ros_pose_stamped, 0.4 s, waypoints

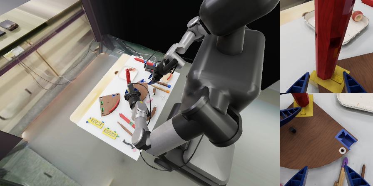R 321 -121 99, 48 16 -86, 30 -95 -1, 51. L 430 -10 48, 62 -64 -44, -68 -73 10, 47. Camera 104 436 910, 24 -45 -86, -88 -47 0
right_pose: {position: {x: 0.3208, y: -0.1215, z: 0.0988}, orientation: {x: -0.954, y: -0.146, z: -0.256, w: 0.046}}
right_gripper: {position: 0.0510}
left_pose: {position: {x: 0.4298, y: -0.0105, z: 0.0480}, orientation: {x: 0.800, y: -0.285, z: 0.474, w: 0.233}}
left_gripper: {position: 0.0473}

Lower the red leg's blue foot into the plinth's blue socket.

right_pose: {position: {x: 0.3754, y: -0.2129, z: 0.1176}, orientation: {x: -0.968, y: -0.100, z: -0.230, w: 0.029}}
right_gripper: {position: 0.0513}
left_pose: {position: {x: 0.4212, y: 0.0033, z: 0.0572}, orientation: {x: 0.799, y: -0.285, z: 0.476, w: 0.231}}
left_gripper: {position: 0.0464}
